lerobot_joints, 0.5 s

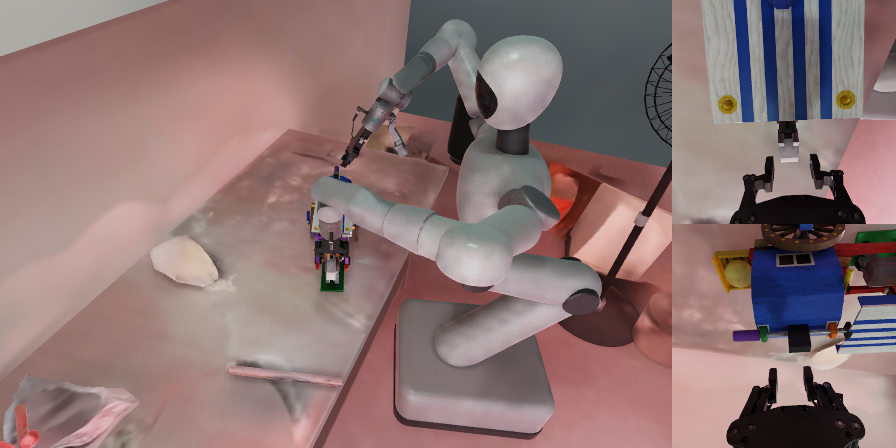R joints 143 43 -127 -114 -4 -24 60, 443 -134 299, 51 3 -86, -6 100 0, 28. L joints -118 45 122 -89 -48 33 -65, 449 185 192, 3 -28 -96, -100 -8 -1, 40. Camera 349 975 1016, 8 -74 -66, -99 -11 0
{"right_j1.pos": 143.3, "right_j2.pos": 42.5, "right_j3.pos": -126.9, "right_j4.pos": -114.5, "right_j5.pos": -4.1, "right_j6.pos": -24.5, "right_j7.pos": 60.0, "right_grip.pos": 40, "left_j1.pos": -118.2, "left_j2.pos": 45.0, "left_j3.pos": 122.0, "left_j4.pos": -88.9, "left_j5.pos": -47.6, "left_j6.pos": 32.9, "left_j7.pos": -65.2, "left_grip.pos": 56}

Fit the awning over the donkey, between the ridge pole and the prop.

{"right_j1.pos": 143.3, "right_j2.pos": 44.5, "right_j3.pos": -127.9, "right_j4.pos": -114.3, "right_j5.pos": -6.2, "right_j6.pos": -26.3, "right_j7.pos": 59.2, "right_grip.pos": 41, "left_j1.pos": -118.9, "left_j2.pos": 43.9, "left_j3.pos": 123.8, "left_j4.pos": -88.3, "left_j5.pos": -48.2, "left_j6.pos": 32.5, "left_j7.pos": -64.8, "left_grip.pos": 57}
